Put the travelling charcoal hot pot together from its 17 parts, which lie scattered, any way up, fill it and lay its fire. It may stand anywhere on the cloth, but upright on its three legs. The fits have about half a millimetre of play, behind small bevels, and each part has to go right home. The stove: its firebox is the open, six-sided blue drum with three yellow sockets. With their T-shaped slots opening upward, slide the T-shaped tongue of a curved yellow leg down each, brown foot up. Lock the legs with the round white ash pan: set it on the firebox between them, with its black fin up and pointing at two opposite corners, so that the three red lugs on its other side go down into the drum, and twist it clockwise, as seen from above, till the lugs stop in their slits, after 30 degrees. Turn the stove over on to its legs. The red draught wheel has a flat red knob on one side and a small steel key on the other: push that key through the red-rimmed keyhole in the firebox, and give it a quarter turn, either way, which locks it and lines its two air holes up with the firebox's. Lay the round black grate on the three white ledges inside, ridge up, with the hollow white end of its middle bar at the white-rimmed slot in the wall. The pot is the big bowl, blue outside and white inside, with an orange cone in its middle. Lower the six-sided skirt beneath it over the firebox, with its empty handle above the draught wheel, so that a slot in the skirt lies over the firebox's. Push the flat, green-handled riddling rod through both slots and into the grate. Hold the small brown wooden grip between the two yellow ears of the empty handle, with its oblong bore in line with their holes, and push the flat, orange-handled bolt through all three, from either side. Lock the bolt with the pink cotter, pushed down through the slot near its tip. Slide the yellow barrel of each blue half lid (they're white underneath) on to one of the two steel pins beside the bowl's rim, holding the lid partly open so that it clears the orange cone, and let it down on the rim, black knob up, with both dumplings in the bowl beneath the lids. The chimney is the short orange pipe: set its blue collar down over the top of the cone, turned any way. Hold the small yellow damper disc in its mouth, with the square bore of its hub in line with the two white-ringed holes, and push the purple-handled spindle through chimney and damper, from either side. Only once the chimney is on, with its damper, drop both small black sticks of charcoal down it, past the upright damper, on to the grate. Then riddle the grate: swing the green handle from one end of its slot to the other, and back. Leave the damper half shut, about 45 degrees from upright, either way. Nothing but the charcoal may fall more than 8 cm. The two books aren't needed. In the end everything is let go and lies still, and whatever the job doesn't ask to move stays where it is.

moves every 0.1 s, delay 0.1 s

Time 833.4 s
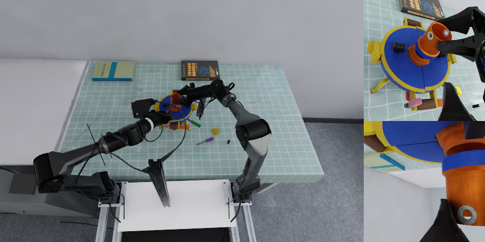C559 R493685395416551519478500403049 L484671366543553573588456480034

R497505502
R497505502
R497505502
R496504502
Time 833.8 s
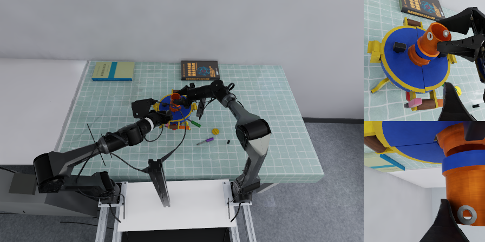C559 R493685395416551519478500402049 L484671366543553573588456480034

R497504502
R497504501
R497505501
R497504501
R497504501
R498504501
R498504501
R498504501
R498503502
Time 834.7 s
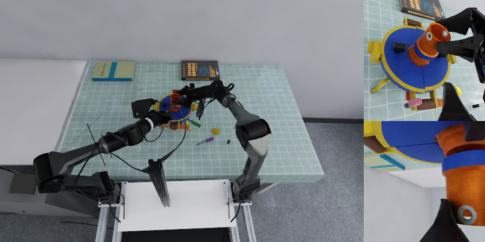C559 R492685395416550519477500403049 L484671366543553573588456480034

R498503502
R498503501
R498503501
R498503501
R498504501
R498505501
R498505501
R499506501
R499505500
R499504500
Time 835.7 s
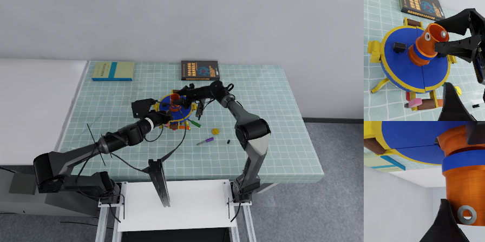C559 R492686395416550520477500403049 L484671366543553573588456480034

R499503501
R499502501
R499502501
R499502500
R499502500
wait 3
R499501501
hold
R501501501501501501490
